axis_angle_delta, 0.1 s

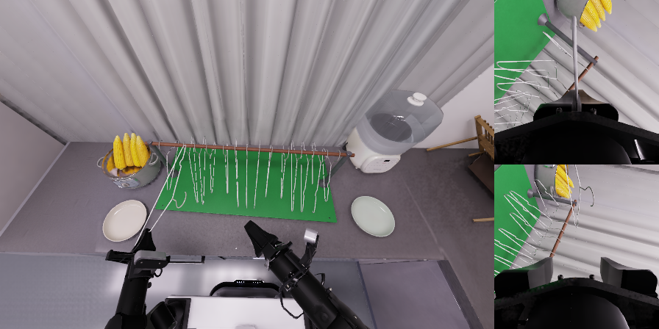R 232 -26 437, 75 63 -20, 1 29 96, 60. L 248 307 304, 95 21 -22, 4 64 77, 2. Camera 150 -9 865, 53 0 -85, 0 -100 0

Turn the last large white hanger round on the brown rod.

right position: 0.5 0.5 -1.2; rotation: -0.93 0.36 -0.07 2.6; gripper: 6.0
left position: 0.5 0.9 -3.0; rotation: -0.74 0.51 0.45 13.6; gripper: 0.0
